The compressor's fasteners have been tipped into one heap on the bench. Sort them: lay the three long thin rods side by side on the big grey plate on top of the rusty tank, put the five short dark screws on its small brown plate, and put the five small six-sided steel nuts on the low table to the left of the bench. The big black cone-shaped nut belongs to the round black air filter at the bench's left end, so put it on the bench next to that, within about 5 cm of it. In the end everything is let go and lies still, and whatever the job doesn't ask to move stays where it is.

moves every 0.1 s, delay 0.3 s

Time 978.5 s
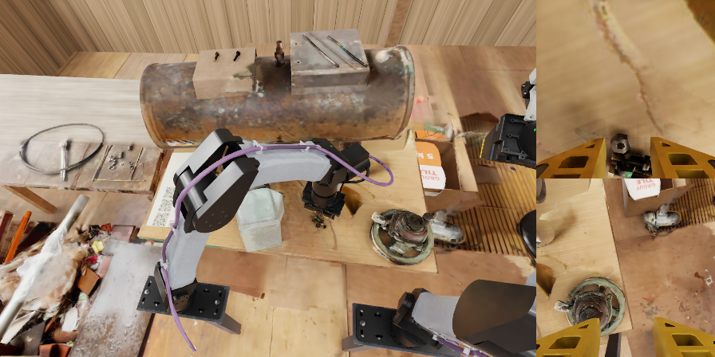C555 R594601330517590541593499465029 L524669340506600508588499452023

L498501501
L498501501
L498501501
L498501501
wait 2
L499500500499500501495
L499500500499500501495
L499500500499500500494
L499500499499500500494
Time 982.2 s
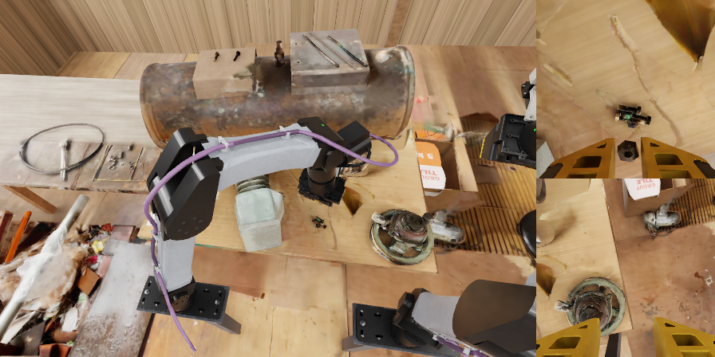C555 R594601330517590541593499465029 L522652340511599511588495452012

L502500500
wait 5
L494488501500501499500
L486475502501501498500
L472459502502502498500
L461447503502502498500
L449446504502501499500
L443453502
L439462500500500503500
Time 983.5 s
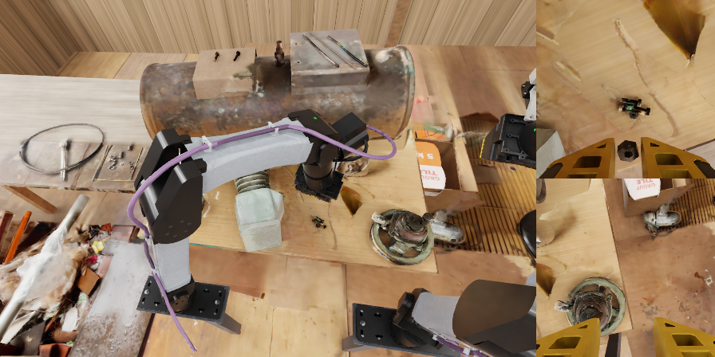C555 R594601330517590541593499465029 L519644340515598514588493452012

L437469498499499503500
L441478497499498503500
L445486496498498504500
L449495494497498505500
L450502493496497505500
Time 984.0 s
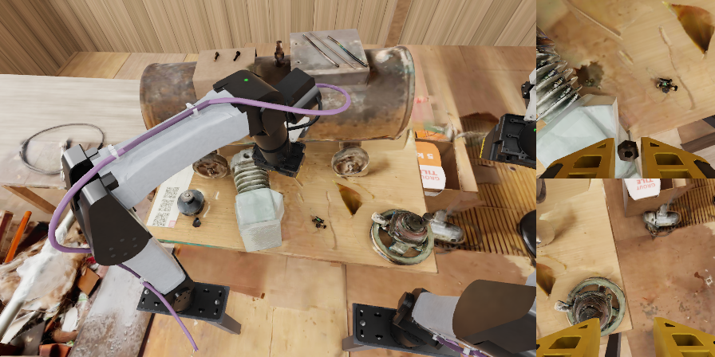C555 R594601330517590541593499465029 L499622344519596522590492457012

L450505493495495505500
L451504493496494504500
L452505493496493503500
L452508492496493503500
L452510492496492503500
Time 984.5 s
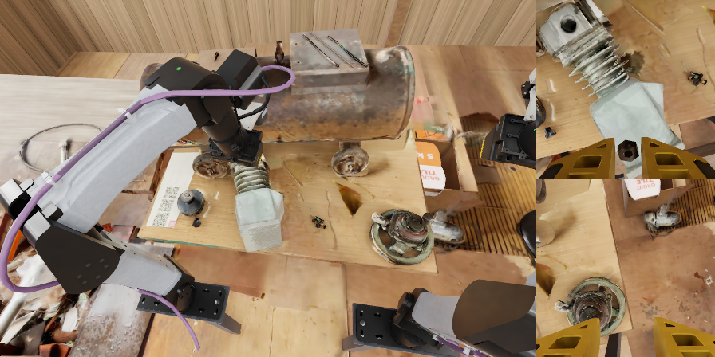C555 R594601330517590541593499465029 L479615346516595526594493466012

L454513492496491503500
L455515492496491502500
L456516492496490502500
L456517492496489502500
L458518492496489502500
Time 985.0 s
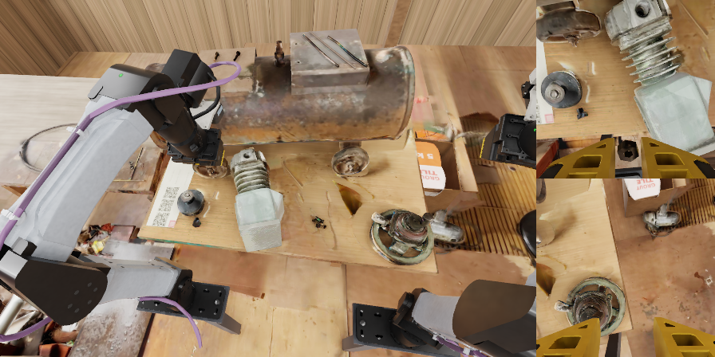C555 R594601330517590541593499465029 L461613346511595530598495481012

L458520493496489501500
L459521495496489501500
L459522498497489501500
L461521501498490501500
L461521505498490500500
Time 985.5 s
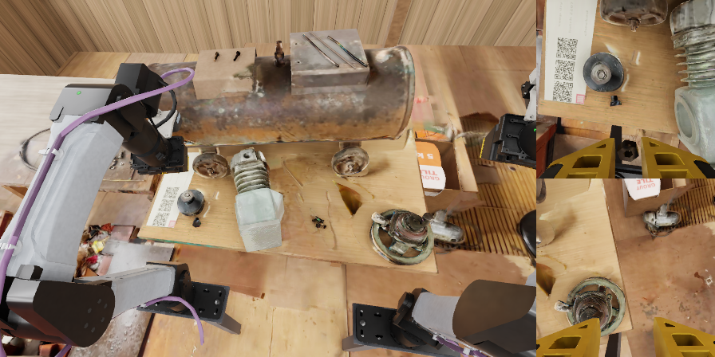C555 R594601330517590541593499465029 L442616344502595531600497503012

L460520508499491500500
L460522510498492500500
L460525514497494500500
L460526516496495499500
L460525518497496499500
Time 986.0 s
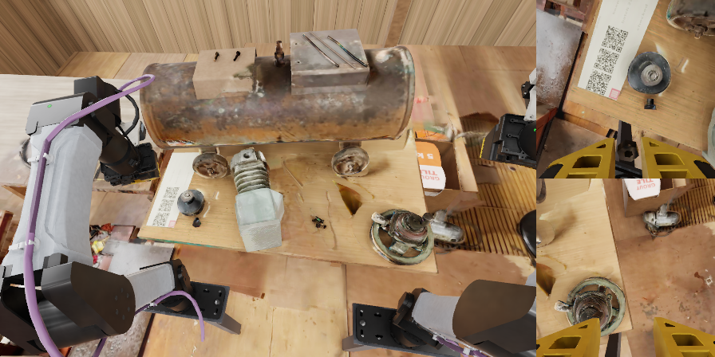C555 R594601330517590541593499465029 L422621343492595529596500527012

L460524521497498499500
L460522524498500499500
L460518528499501499500
L460516531
L461516532501503500500
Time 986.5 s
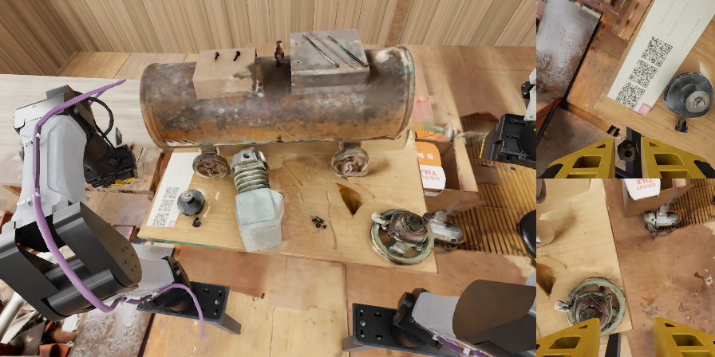C555 R594601330517590541593499465029 L406628346489597522592502538012

L462519532500504499500
L463521534500505499500
L464523534499506499500
L466524534499506499500
L467526534499507499500
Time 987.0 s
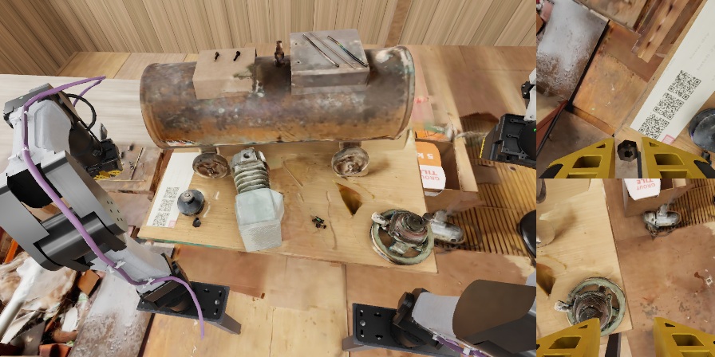C555 R594601330517590541593499465029 L391633356489598519592503540012

L468528534500507498500
L469529533499508498500
L471532533499508498500
L473534533499508498500
L475536532499508498500
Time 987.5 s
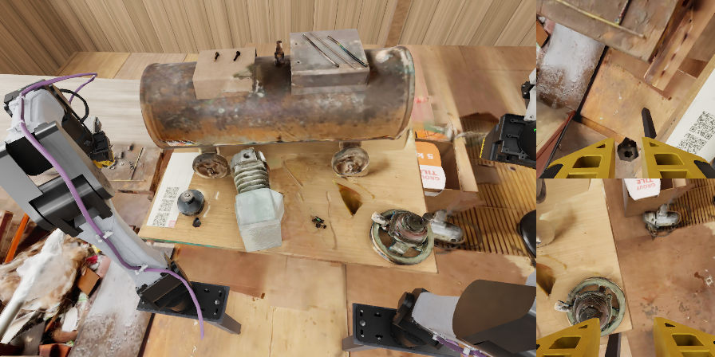C555 R594601330517590541593499465029 L379638368489598518594504535012

L475538532499508498500
L476540532499509498500
L477542531499509497500
L480545529498509497500
L482548526498509497500
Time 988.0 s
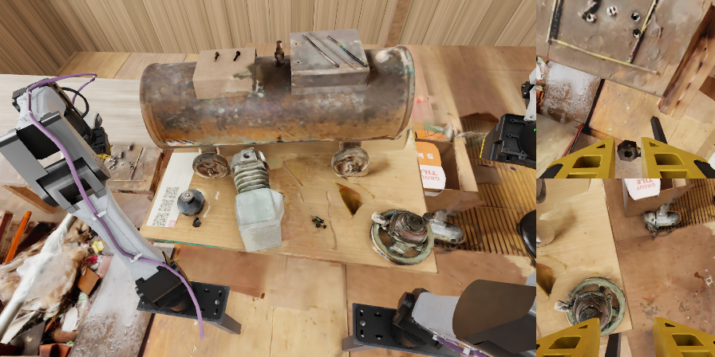C555 R594601330517590541593499465029 L368647382490598518596505527012

L484550523497510496500
L488554521496510496500
L490556518496510496500
L496557511495509494500
L500549506494508494500
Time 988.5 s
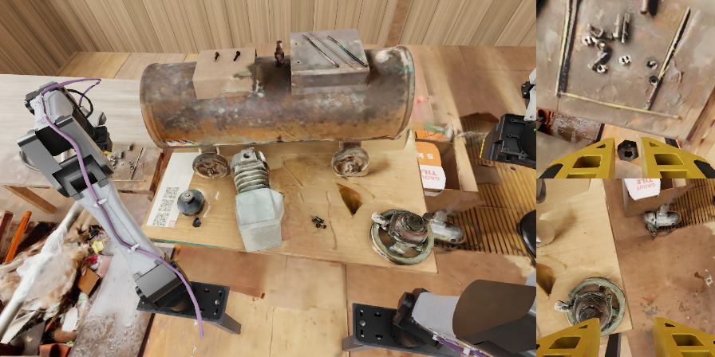C555 R594601330517590541593499465029 L359658396489597521598507519012

L504545500494506493500
L508542495493505493500
L510542493493505492500
L509541493493504493500
L510539492494504493500
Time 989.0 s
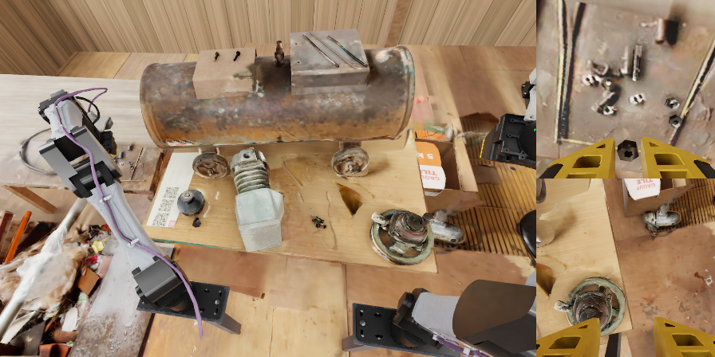C555 R594601330517590541593499465029 L354670402490597521599507512012

L511537491494503493500
L511536491494503493500
L511537490494503492500
L511539490493503492500
L512540490493502492500
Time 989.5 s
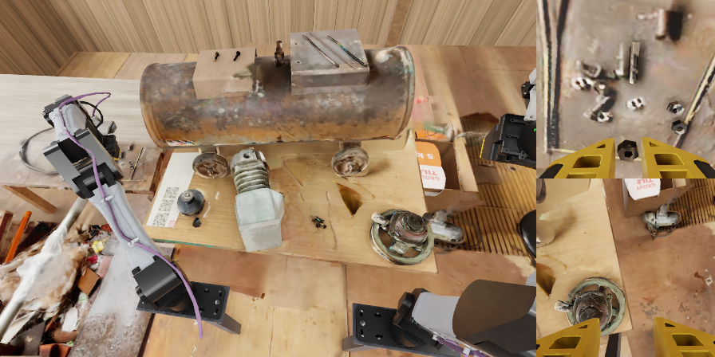C555 R594601330517590541593499465029 L355674402492598519599506511012

L511539490493502492500
L511534490494502493500
L510530491495502493500
L510528491495502494500
L510528491495502494500
L510528491495502494500
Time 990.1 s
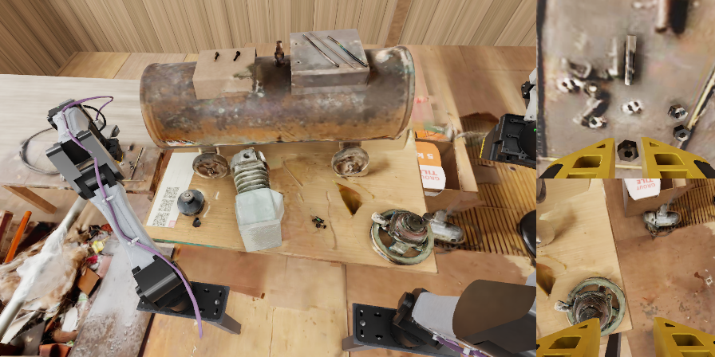C555 R594601330517590541593499465029 L355678401493598517599505510012

L510528491495502494500
L509527492495502494500
L507523493496502495500
L505513496498501497500
L502501498
L502500498
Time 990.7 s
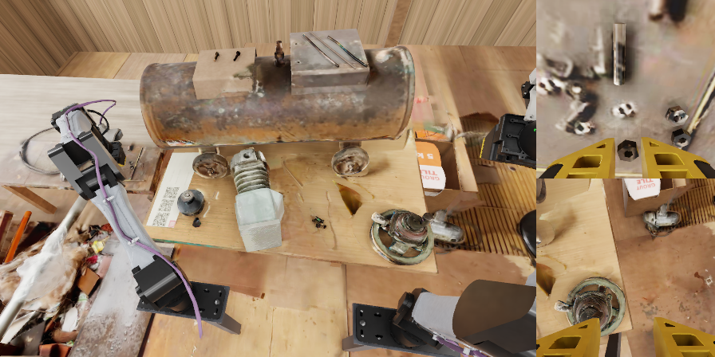C555 R594601330517590541593498465029 L357683400497599514600502509012

L502500498
L502500498
L502501498
L502501498
L502501498
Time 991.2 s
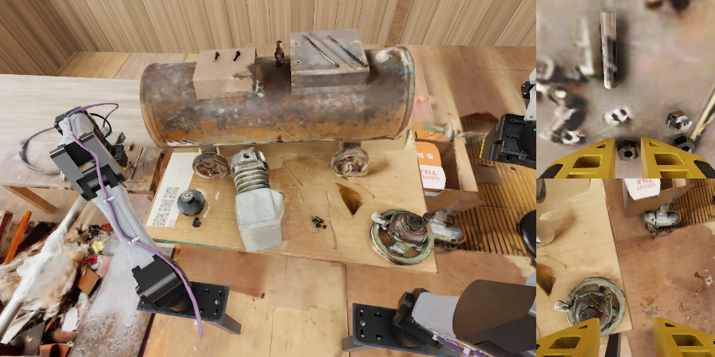C555 R594601330517590541593498465029 L357685400498599513600501508012

L502500498
L502501498
L502500498
L502500498499500499514
L502500498499500499511
L500500498499500500506
L496501498
L496501498
L496501498
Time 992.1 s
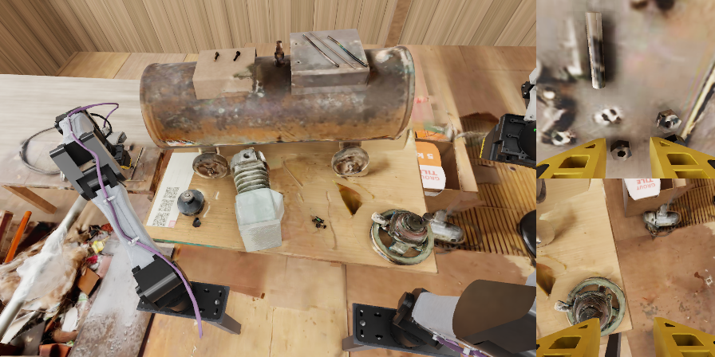C555 R594601330517590541593498465029 L359685400500599513600498508023

L495496499500499502500
L495491500
L493481503502499504500
L492472504504499505500
L492457504505500506500
L493443502506500506500
L497422497506502507500
L497425497506501507500
L500416493505502507500
L505415487504502506500
L511413479502503504500
L508426484503502505500
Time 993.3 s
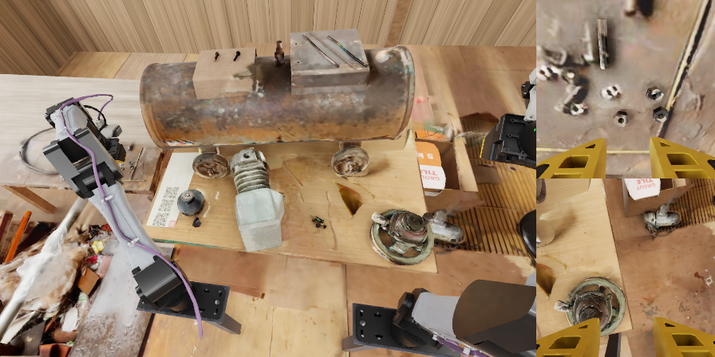C555 R594601330517590541593498465029 L359674399499599516600500506023

L512423481503503505500
L516422478503503505500
L523418472503505505500
L519433478503504505500
L522431477503504505500
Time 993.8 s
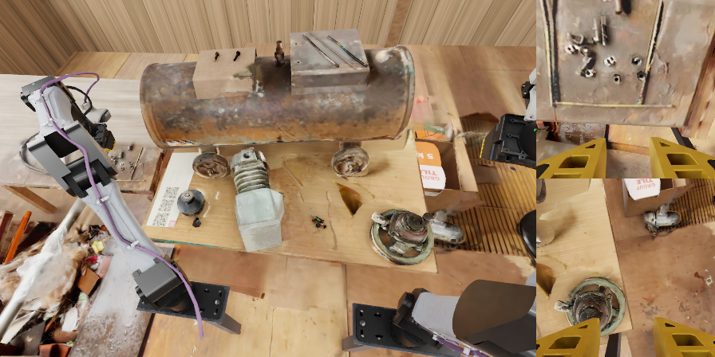C555 R594601330517590541593498465029 L362654395498598518600502503023

L526433476504506506500
L535429472504507506500
L529439478504506506500
L532436479506508507500
L536440476506509507500
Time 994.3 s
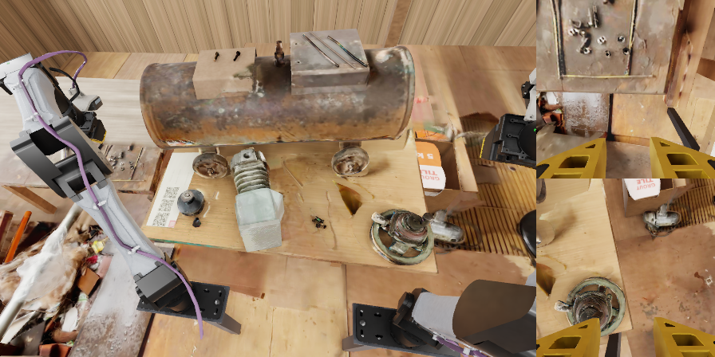C555 R594601330517590541593498465029 L369635387497598519600503498023

L542446473505510507500
L544447473506511507500
L541451475507511508500
L539460476506511507500
L540468476505512506500
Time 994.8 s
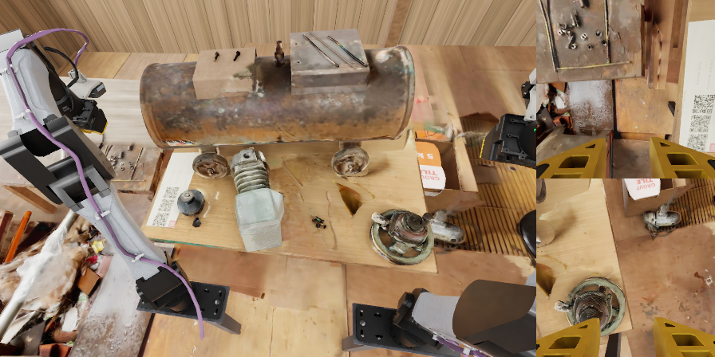C555 R594601330517590541593498465029 L382619380496597523599507487023

L541471476504512506500
L542475476505514506500
L542477477505514506500
L542480477505515506500
L541483481507516506500
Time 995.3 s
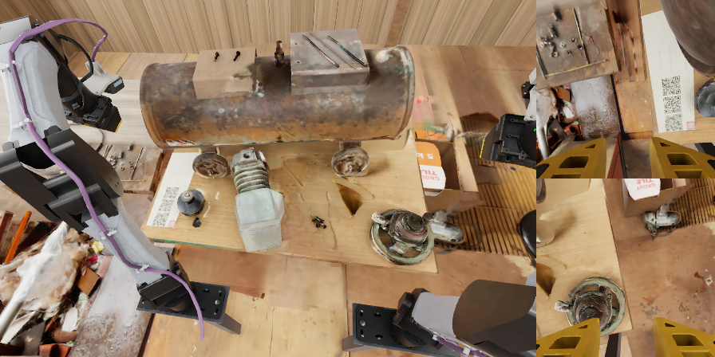C555 R594601330517590541593498465029 L399610372497597526595510471023

L540487482507517506500
L540490484508518505500
L539490489509519505500
L539492493510520505500
L540492496511520505500
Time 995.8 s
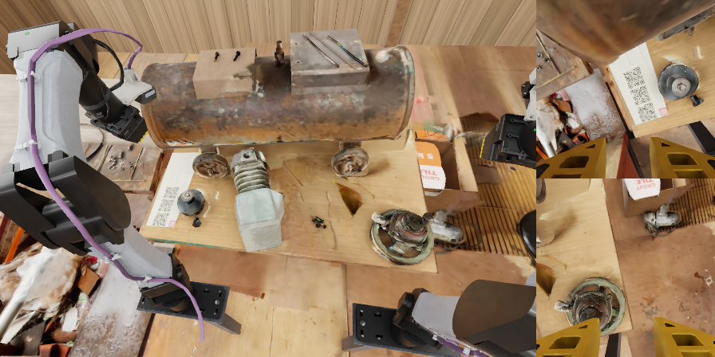C555 R594601330517590541593498465029 L418610363502597524586510450023

L540493497511521504500
L540493498511521504500
L539493499511521503500
L540493499511521503500
L540493499510522502500
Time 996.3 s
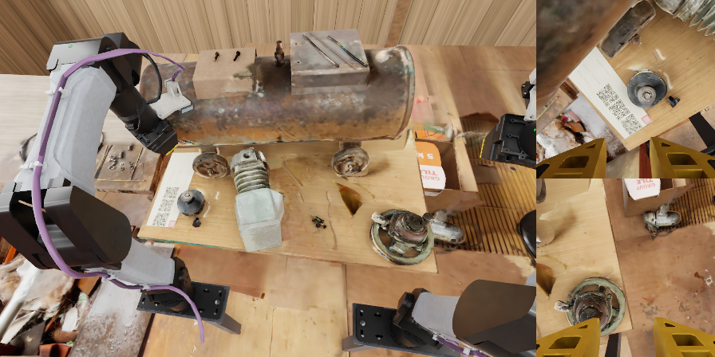C555 R594601330517590541593498465029 L434614359507597523570511430023

L540492499510522502500
L540492499510521501500
L541493499509521501500
L541494500507521501500
L542495500506521501500
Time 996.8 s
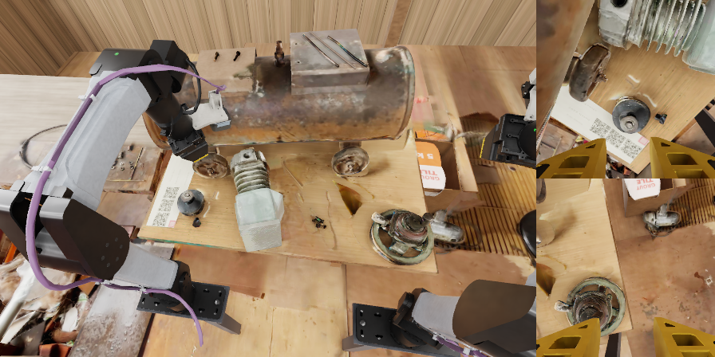C555 R594601330517590541593498465029 L454617356514597520542513410023

L542498501505520501500
L544496502506520500500
L544493503507519500500
L545492503508519499500
L545493502508518499500
